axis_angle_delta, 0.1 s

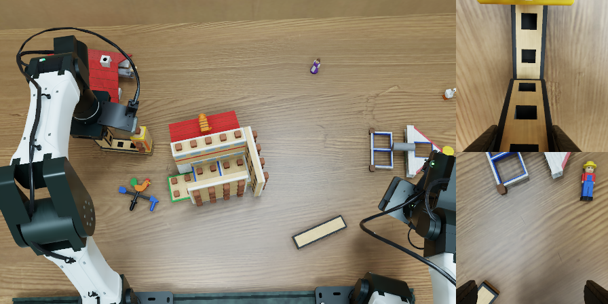R 188 -317 175, 38 -21 -90, -48 -88 0, 65. L 383 309 108, 1 1 -100, -99 11 0, 31. Camera 34 36 906, 34 -1 -94, -3 -100 0

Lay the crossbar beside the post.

right rotation: 0.18 0.69 0.70 0.1; gripper: 6.5
left position: -0.1 0.0 -0.1; rotation: -0.14 0.83 0.54 0.1; gripper: 0.0
